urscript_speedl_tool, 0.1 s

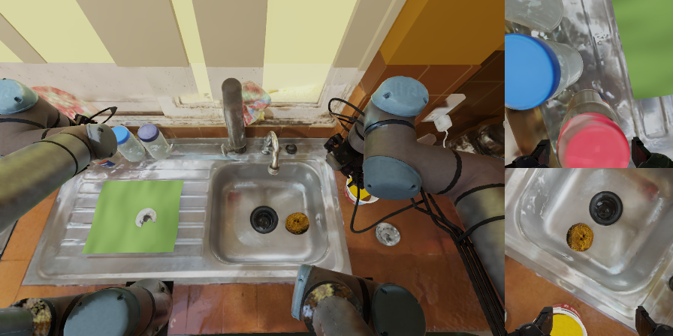R 258 575 273, 5 100 3, -51 0 86, 88. L -538 633 385, -18 96 20, -25 16 -96, 88. Camera 754, 1 90 44, 100 -1 0

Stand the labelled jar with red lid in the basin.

speedl(in_tool([0.000, 0.000, 0.000, 0.00, 0.00, 0.00]), a=5) # right
rq_move(0) # right
speedl(in_tool([0.002, 0.000, 0.011, 0.04, -0.03, -0.03]), a=5) # left
rq_move(0) # left
